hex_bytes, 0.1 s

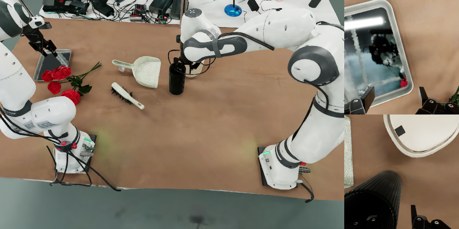R 87 850 694, 0 100 -1, 100 0 -4, 42. L -716 897 844, 20 97 -13, 96 -22 -19, 70. Camera 1030, 1 89 45, 100 -1 0

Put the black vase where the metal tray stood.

8028048018008008008247FA8B87EA83A7DD8332DC
